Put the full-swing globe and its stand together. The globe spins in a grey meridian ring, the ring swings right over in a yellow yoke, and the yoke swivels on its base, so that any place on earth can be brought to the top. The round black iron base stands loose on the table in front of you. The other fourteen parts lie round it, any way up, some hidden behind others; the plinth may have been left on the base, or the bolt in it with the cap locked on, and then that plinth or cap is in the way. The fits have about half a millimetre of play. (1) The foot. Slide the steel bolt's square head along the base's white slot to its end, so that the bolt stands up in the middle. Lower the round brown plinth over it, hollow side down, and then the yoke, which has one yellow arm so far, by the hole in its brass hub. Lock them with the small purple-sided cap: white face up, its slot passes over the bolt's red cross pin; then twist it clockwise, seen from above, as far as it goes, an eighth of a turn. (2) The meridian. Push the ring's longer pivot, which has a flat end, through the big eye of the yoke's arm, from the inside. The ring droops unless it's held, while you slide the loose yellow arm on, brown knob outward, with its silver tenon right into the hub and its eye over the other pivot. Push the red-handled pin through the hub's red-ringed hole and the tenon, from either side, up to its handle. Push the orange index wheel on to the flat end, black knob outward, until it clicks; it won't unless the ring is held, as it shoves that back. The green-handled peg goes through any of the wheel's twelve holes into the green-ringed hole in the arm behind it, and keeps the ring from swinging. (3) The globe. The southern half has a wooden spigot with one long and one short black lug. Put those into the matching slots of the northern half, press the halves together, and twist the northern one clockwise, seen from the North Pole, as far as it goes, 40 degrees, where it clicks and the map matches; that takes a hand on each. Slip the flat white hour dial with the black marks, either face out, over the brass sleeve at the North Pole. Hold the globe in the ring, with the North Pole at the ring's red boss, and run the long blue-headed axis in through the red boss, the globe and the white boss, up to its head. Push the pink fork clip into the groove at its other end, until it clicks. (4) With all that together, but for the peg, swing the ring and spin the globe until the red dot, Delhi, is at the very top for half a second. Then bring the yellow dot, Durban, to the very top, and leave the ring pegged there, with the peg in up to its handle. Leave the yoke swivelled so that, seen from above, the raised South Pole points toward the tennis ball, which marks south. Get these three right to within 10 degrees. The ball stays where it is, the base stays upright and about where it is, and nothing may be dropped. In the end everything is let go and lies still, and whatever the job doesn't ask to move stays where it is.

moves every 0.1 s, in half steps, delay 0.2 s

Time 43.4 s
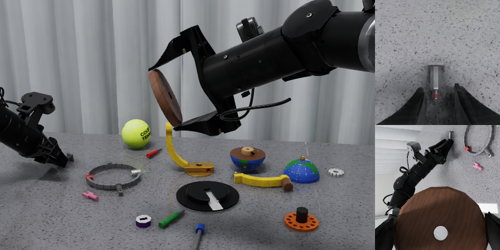C519 R491545407425541553539591485085 L431597473546569556579497438027

L506502513
L504498512
L502498512
L502498512
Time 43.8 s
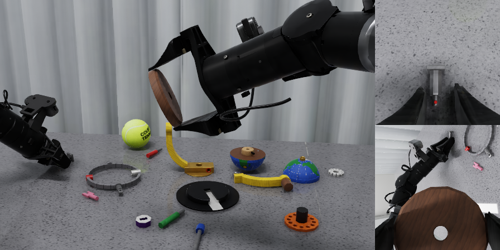C519 R491545407425541553539591485085 L432599474546569556579497438027

L501498508
L501500506502500502492
L500500502502500502492
hold
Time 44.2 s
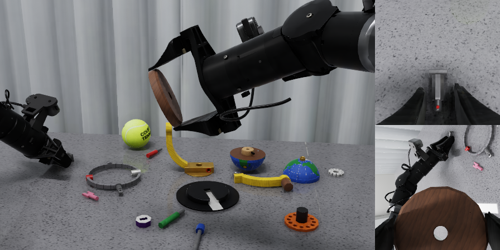C519 R491545407425541553539591485085 L432598475546569557579498439025

hold
hold
hold
L500500498500500500489
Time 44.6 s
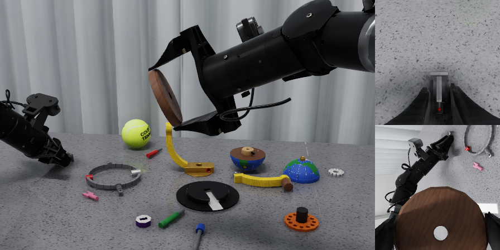C519 R491545407425541553539591485085 L432598476545568557579499439019

L500500498500500500489
hold
hold
hold
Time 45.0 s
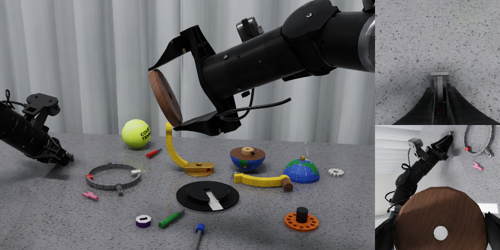C519 R491545407425541553539591485085 L432598476545568557579499438011

hold
L500502498498500500489
L500502498498500500489
L500500500500500500490
hold
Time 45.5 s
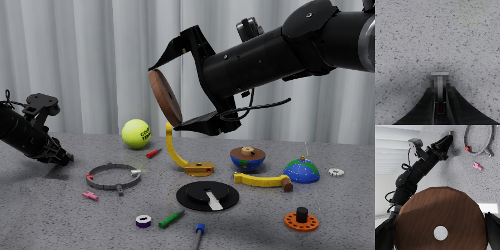C519 R491545407425541553539591485085 L432598476545568557579499439011

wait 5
L500486500
L500474498
L502460498
L504448499
L516442496497498492490
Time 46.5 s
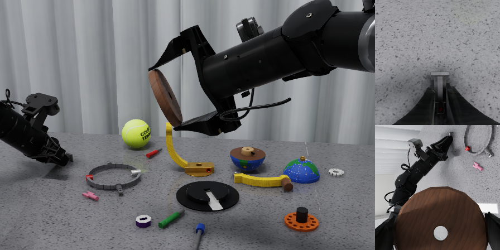C519 R491545407425541553539591485085 L432598475544569557579499439011

L527444490492492489490
L547458477485484480490
L560472467480478472490
L567482460476474469490
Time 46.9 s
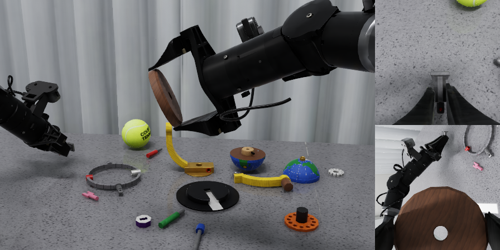C519 R491545407425541553539591485085 L434591473546569556581494441011

L565492459474472469490
L561494459474470471490
L557492460474468471490
L555492460474466473490
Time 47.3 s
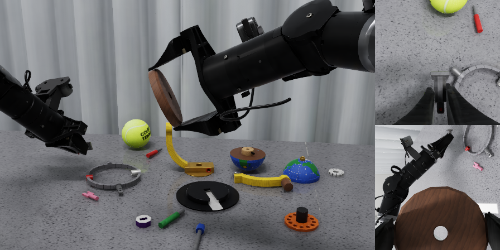C519 R491545407425541553539591485085 L446588466550570551585473454011

L553494460474466473490
L551496459474466473490
L549498459474468473490
L545498458474468475490
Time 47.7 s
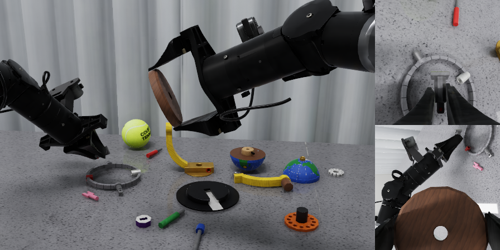C519 R491545407425541553539591485085 L457587457552571548585454475011

L543498458474466475490
L540500456472466476490
L540502456472466476490
L536504455473466478490
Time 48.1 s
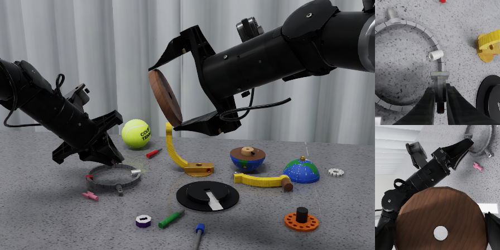C519 R491545407425541553539591485085 L466586447554571545580440499011

L534506455473466478490
L532506455473466479490
L530508455473466479490
L532508465473466479490
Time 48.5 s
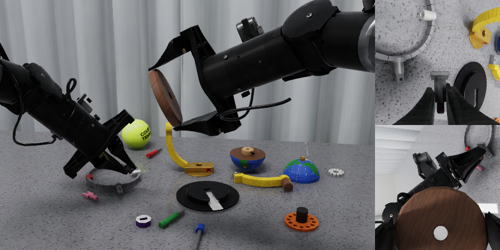C519 R491545407425541553539591485085 L473585437556571542569432524011

L531508478473466478490
L534508495473468478490
L535506507473468478490
L540506515472468476490
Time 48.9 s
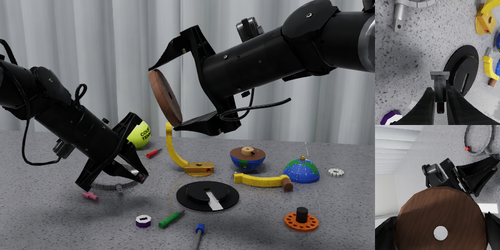C519 R491545407425541553539591485085 L480585428558571539554430547011

L543508518470468476490
L545508518468470476490
L545508516468470476490
L546508514466470476490
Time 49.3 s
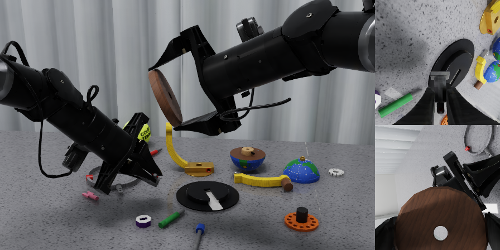C519 R491545407425541553539591485085 L486585427561570537536434566011

L548508510464472477490
L547508508464472477490
L547510506464472477490
L549510503463472479490
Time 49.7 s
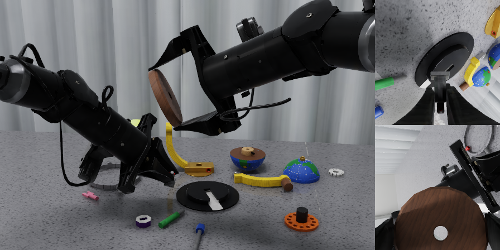C519 R491545407425541553539591485085 L493585428564568534516444581011

L549510503463472479490
L549508501461472479490
L548510499461474479490
L548510497461474479490
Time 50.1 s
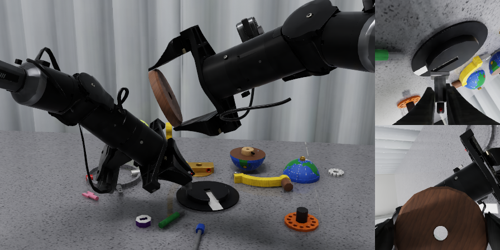C519 R491545407425541553539591485085 L500585428567567531497460592011

L546510496461476481490
L532508500472482486490
L528506500474484489490
L526506500478486489490
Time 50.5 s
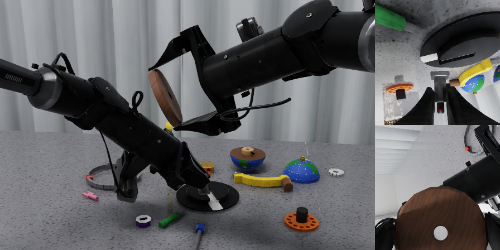C519 R491545407425541553539591485085 L507586426570566527481480596011

L528508498478486489490
L520508499485492492490
L515510504489494495490
L511514507494496497490
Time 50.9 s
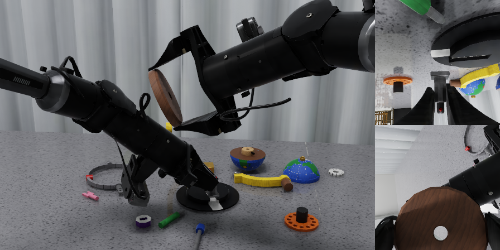C519 R491545407425541553539591485085 L510587425571566525473492596011

L511518507494496497490
L511520505494496497490
L509518505
L505514505
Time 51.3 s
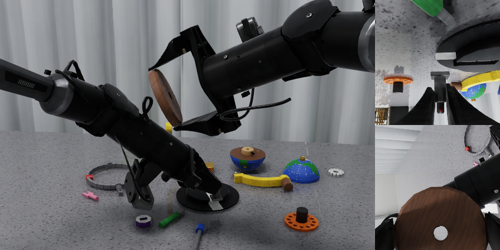C519 R491545407425541553539591485085 L512588425572565524471496596011

L503512506
L503512506
L503512506
L503512506
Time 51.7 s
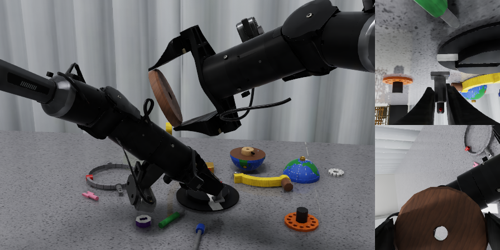C519 R491545407425541553539591485085 L512589425572565524471497596011

L501508504
L501502504
L500500502
hold
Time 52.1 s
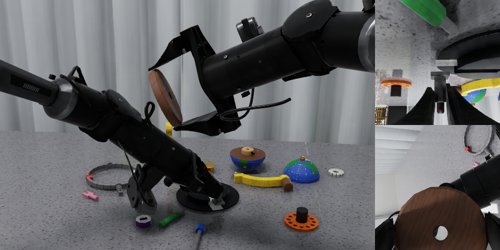C519 R491545407425541553539591485085 L512590426572565524470498595011

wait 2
L500502502500496500490
L499506504500492500490
L499510504500490500490
L498514502498488502490
L498512500498492500490
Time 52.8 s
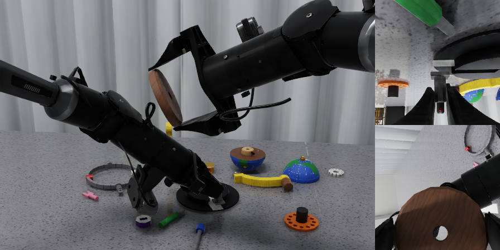C519 R491545407425541553539591485085 L512591427571565526468497595011

L498508498
L498506498
L498504498
L498504498
